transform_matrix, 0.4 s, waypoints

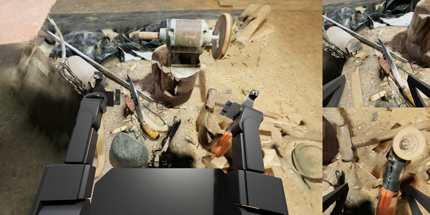R 515 -317 361, 46 -26 -85, -52 -85 -2, 92. L 604 270 412, 82 8 -56, 1 -99 -13, 100. Base. Camera 217 24 936, 50 0 -87, 0 -100 1
right matrix: 0.718 -0.519 0.463 0.515 -0.447 -0.854 -0.265 -0.317 0.533 -0.017 -0.846 0.361; gripper: 0.092
left matrix: 0.569 0.006 0.823 0.604 -0.101 -0.992 0.077 0.270 0.816 -0.127 -0.563 0.412; gripper: 0.100
base: 0.000 0.000 0.000

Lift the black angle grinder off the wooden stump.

right matrix: 0.654 -0.719 0.235 0.463 -0.674 -0.695 -0.251 -0.338 0.344 0.006 -0.939 0.319
left matrix: 0.568 0.006 0.823 0.604 -0.101 -0.992 0.077 0.270 0.817 -0.127 -0.563 0.412; gripper: 0.099
